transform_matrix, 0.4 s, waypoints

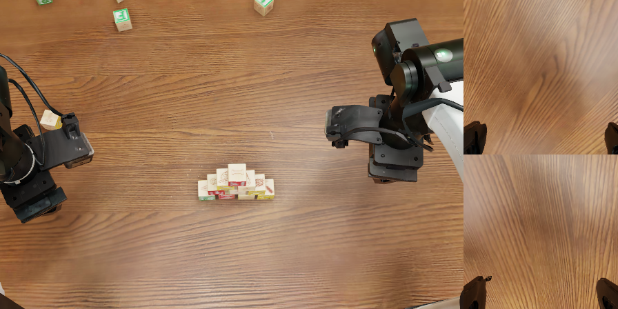R 273 -206 175, -3 -1 -100, 99 -15 -3, 78. L 244 315 160, -1 0 -100, -87 -50 1, 78. Camera 28 30 890, 33 -1 -94, -3 -100 0
right matrix: 0.150 0.988 -0.029 0.273 0.989 -0.151 -0.011 -0.206 -0.016 -0.027 -1.000 0.175; gripper: 0.078
left matrix: 0.501 -0.865 -0.013 0.244 -0.865 -0.501 0.004 0.315 -0.010 0.009 -1.000 0.160; gripper: 0.078

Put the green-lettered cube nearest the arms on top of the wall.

right matrix: 0.155 0.988 -0.021 0.267 0.988 -0.155 -0.007 -0.214 -0.010 -0.020 -1.000 0.178
left matrix: 0.497 -0.868 -0.011 0.245 -0.868 -0.497 0.005 0.315 -0.009 0.007 -1.000 0.160
